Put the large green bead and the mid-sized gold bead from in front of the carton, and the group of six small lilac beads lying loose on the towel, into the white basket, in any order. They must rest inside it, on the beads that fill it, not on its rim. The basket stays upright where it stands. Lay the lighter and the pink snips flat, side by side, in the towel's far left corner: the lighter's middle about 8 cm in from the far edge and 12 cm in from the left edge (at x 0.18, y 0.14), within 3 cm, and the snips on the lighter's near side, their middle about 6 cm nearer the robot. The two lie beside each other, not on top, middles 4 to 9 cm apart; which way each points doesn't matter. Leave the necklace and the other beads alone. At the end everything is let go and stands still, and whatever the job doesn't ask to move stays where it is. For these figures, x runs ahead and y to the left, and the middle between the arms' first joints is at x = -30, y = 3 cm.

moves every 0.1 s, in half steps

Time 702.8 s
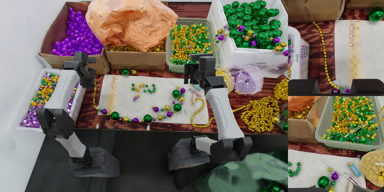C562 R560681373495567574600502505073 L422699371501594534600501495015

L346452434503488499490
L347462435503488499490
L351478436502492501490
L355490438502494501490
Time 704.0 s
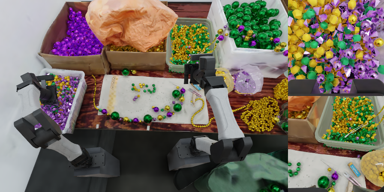C562 R560681373495567574600502505073 L369711352497595532599499511015

L496490514509502504516
L499492508506502502516
L500490504504502502516
L501490503
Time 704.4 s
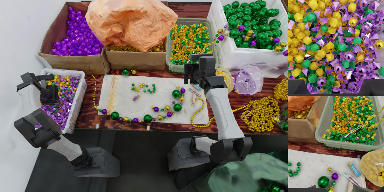C562 R560681373495567574600502505073 L368711353497594534599499511032

L501490503
L501490503
L501490503
L499490502
L499490502
L499490502
L499490502
L497490501
L497492501
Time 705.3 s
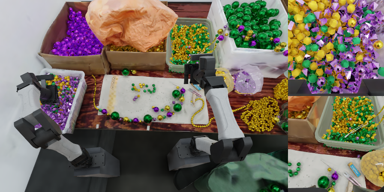C562 R560681373495567574600502505073 L368710353497594534599499510030

L499494502
L499496502
hold
hold
hold
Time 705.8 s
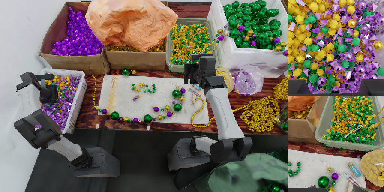C562 R560681373495567574600502505073 L368710353497594535599500510030

hold
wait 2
L501476498
L503450499
L534418501500504500500
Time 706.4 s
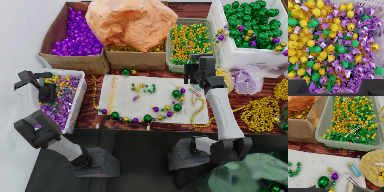C562 R560681373495567574600502505073 L367705355495593537599501510030

L570404499498508499500
L628426494493514495500
L665450493490516494500
L682486489487516495500
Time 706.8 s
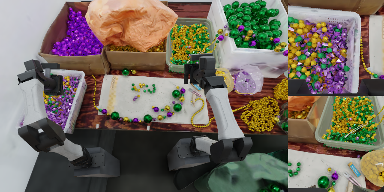C562 R560681373495567574600502505073 L387690358500591541600502498030

L680512490486516496500
L671536491486514498505
L665548495486514498505
L659556503488512502506
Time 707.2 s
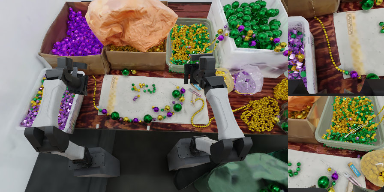C562 R560681373495567574600502505073 L418691358508593537598499480034

L657558513495512502500
L657570519495512502500
L654584525494512504500
L653596529494510504500
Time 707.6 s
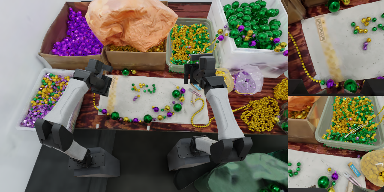C562 R560681373495567574600502505073 L442696358513593536595499467035

L652600530494510504500
L646602534498506504500
L643600542501504503500
L618596544
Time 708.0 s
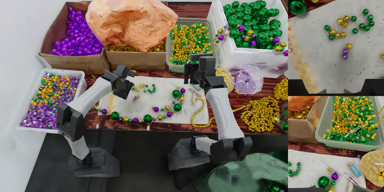C562 R560681373495567574600502505073 L470712361515594530590499457035

L596596544504494500500
L556582536504492502500
L533570531504492502500
L514546523504492502500
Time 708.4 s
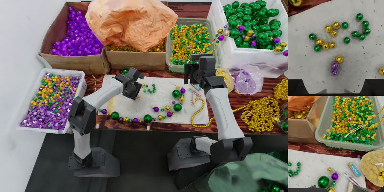C562 R560681373495567574600502505073 L479722365516594531590499457035

L508532516504494502500
L503528508501494503500
L500530504498496504500
L499530502498496506500
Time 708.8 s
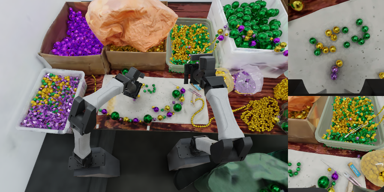C562 R560681373495567574600502505073 L480722367517593533591499458035

L498532499498496506500
L498530499496496505500
L497524497496498505500
L498516495
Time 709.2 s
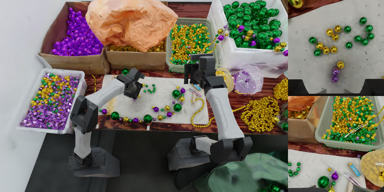C562 R560681373495567574600502505073 L480725367514593533592500460035

L498506495
L500502496
L498500495
L497500497
L497500497
L497500497
L497500497
L497500497
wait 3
L498518504
L501536509
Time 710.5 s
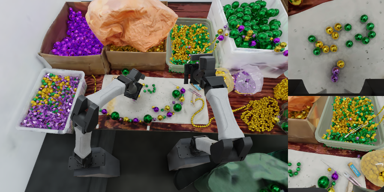C562 R560681373495567574600502505073 L480726367513594532592501460035

L503550514
L508556523
L508548523
L510536524506500496500
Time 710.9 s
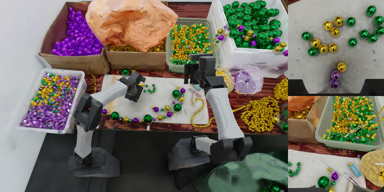C562 R560681373495567574600502505073 L480733367512595530592501460035

L509518521506500496500
L509508519506500496500
L508504518506500496500
L506504516
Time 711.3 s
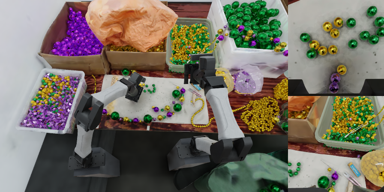C562 R560681373495567574600502505073 L480735367513594531592501460035

L505504515
L504504512
L502504510
L500506504
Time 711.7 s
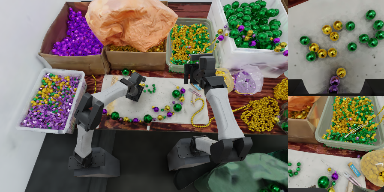C562 R560681373495567574600502505073 L481735369514594532592500460035

L498504504
hold
hold
hold
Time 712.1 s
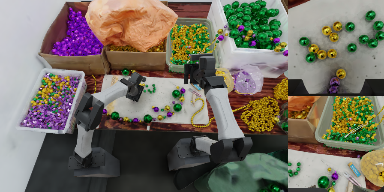C562 R560681373495567574600502505073 L481736369514593533591501459035

L498500499497500501465
L498500499497500501465
L498500499497500501477
L501498498498500499486
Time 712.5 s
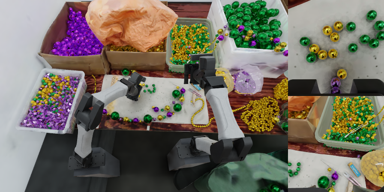C562 R560681373495567574600502505073 L481736369514593533591501460015

L501498498498500499486
L501498498498500499486
hold
hold
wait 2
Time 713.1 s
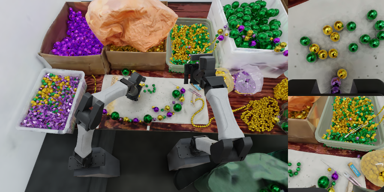C562 R560681373495567574600502505073 L481736369514594532591501460015

hold
hold
hold
L501476503
L499452502
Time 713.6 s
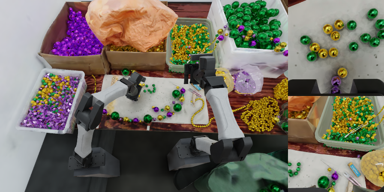C562 R560681373495567574600502505073 L481735369513594531591501460015

L478412502503496499490
L456380501503494499490
L415362497504488500490
L388346495508484497490
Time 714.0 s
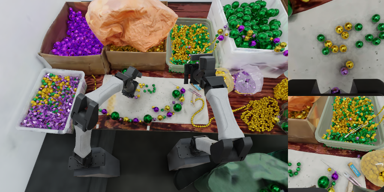C562 R560681373495567574600502505073 L473723369510595530593501464015

L363354491508482497490
L353374485505480498490
L346402480503480499490
L346422475500480500490
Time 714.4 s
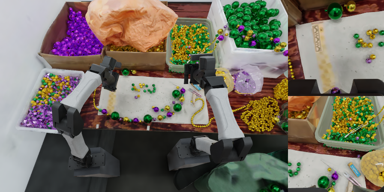C562 R560681373495567574600502505073 L448705371507594534598501479015

L345434473500482500490
L344440470500482500490
L344450470500482500490
L345454473502484501490
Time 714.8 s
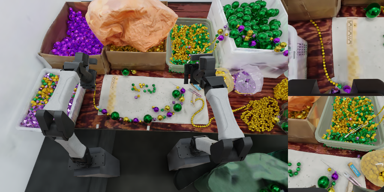C562 R560681373495567574600502505073 L420698368501595533600501495015

L347460478504486500490
L349460483509488499490
L349470489511490500490
L348484491508492501490
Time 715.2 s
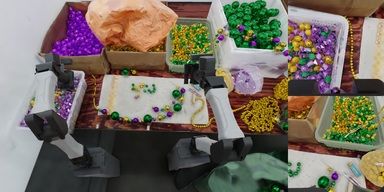C562 R560681373495567574600502505073 L392695365497594533600500509015

L359516496506496500490
L371548498504500502490
L410568502504506502490
L440576510506510502490
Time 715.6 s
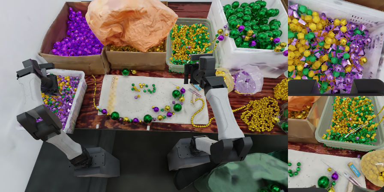C562 R560681373495567574600502505073 L372700363495595532599500515015

L472564515507510503490
L489548521510510502490
L495524522511508505490
L496508520511506505490
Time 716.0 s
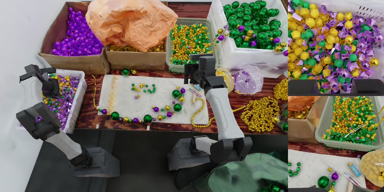C562 R560681373495567574600502505073 L369709363497595532599499512015

L499502517509504504515
L499502513506502502515
L502502510506502502515
L503502508
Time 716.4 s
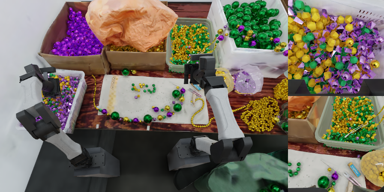C562 R560681373495567574600502505073 L369710364496594534599500511031

L502504505
hold
L502496501
L502494496
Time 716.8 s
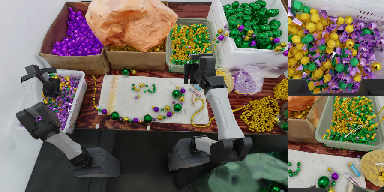C562 R560681373495567574600502505073 L369711365497594535599499511030

L501492498
L501490498
L501490498
L501490498
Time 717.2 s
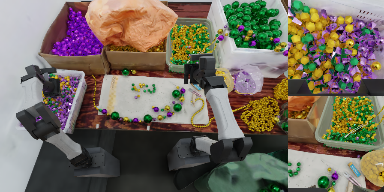C562 R560681373495567574600502505073 L369711364496594535599500511030

L501492498
L501496498
hold
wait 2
L503476499
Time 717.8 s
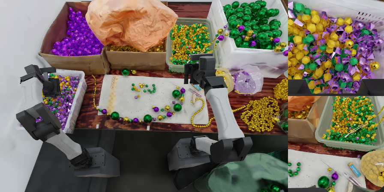C562 R560681373495567574600502505073 L369710364496593536599500511030

L503452499
L533416503500508500500
L562392508502514501500
L615410504498524499500
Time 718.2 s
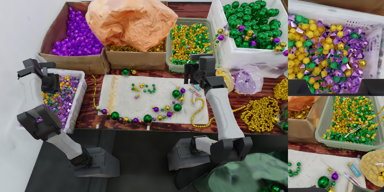C562 R560681373495567574600502505073 L374698366497593537600501505030

L655432497497530497500
L675468490495534496500
L677492491495536496500
L670518492493536497505
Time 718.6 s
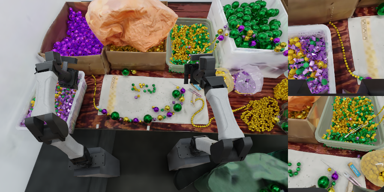C562 R560681373495567574600502505073 L404691366507593537598501480030

L665532499493536497505
L662540506496538498506
L659542514500538500500
L658550522503536499500
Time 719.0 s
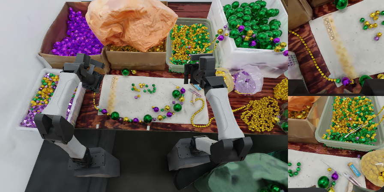C562 R560681373495567574600502505073 L433695364516594531589500455034

L660560527503536499500
L658580531500532500500
L657592533498530499500
L652598535500524500500
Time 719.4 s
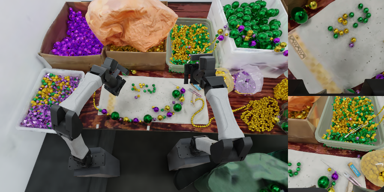C562 R560681373495567574600502505073 L459706364522594525576499435034

L647594541503520497500
L625586548506508496500
L605578550509500495500
L568564545509492495500
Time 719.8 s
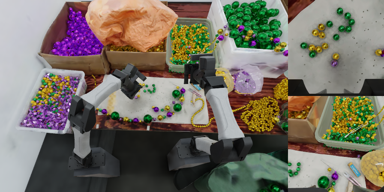C562 R560681373495567574600502505073 L477720366523595521569499428034

L543554542507490494500
L524534536506492496500
L516524528506494496500
L511518522503494497500
